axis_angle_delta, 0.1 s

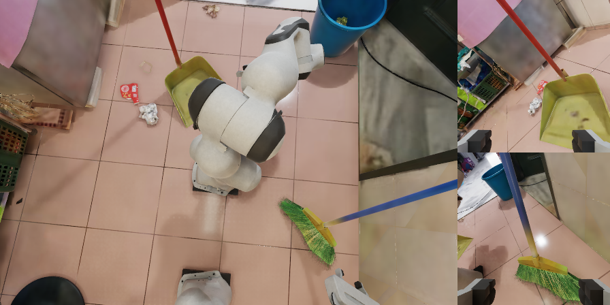R 396 -68 377, 5 69 -72, 83 -43 -36, 69. L 31 608 306, -91 -5 -41, 26 71 -65, 67. Camera 26 101 1216, -2 21 -98, 100 9 0

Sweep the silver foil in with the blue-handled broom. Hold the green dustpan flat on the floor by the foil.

right position: 1.1 2.4 0.4; rotation: 0.47 -0.27 0.84 5.9; gripper: 7.0
left position: -4.1 3.6 0.0; rotation: 0.46 0.37 0.81 13.6; gripper: 7.0
